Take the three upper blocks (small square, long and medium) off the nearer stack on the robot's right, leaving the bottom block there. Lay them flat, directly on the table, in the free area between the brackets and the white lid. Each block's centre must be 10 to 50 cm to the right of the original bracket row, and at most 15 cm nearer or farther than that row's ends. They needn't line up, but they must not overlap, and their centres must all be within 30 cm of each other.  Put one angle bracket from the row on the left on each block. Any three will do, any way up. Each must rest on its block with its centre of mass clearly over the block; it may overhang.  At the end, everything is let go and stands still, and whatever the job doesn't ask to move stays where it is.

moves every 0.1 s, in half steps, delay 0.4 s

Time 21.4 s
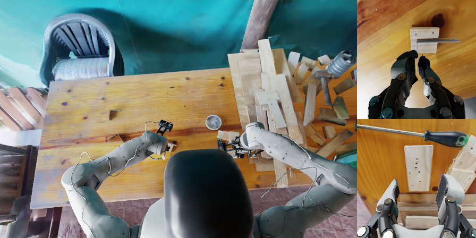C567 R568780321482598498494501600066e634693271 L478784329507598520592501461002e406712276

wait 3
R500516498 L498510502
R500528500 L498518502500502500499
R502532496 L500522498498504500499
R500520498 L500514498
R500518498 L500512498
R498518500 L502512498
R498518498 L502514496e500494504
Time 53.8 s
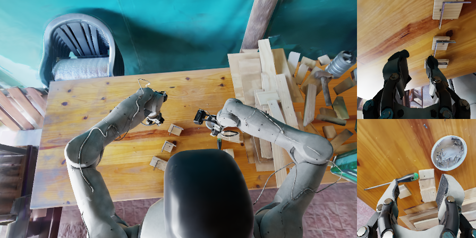C567 R543768347483598506540501592066e613687296 L470758353499600501592501461027e421676294

hold
hold
hold
hold
hold
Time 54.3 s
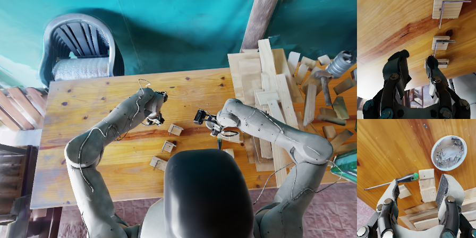C567 R543768347483598506540501592066e613687296 L470758352499600501592501461027e421676294

hold
hold
hold
hold
hold
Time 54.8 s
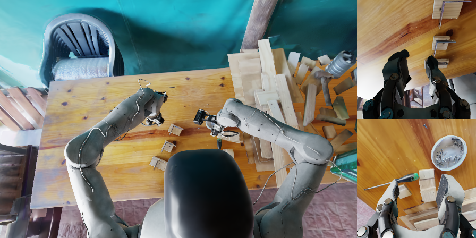C567 R543768347483598506540501592066e613687296 L470758352499600501592501461027e421676294

done
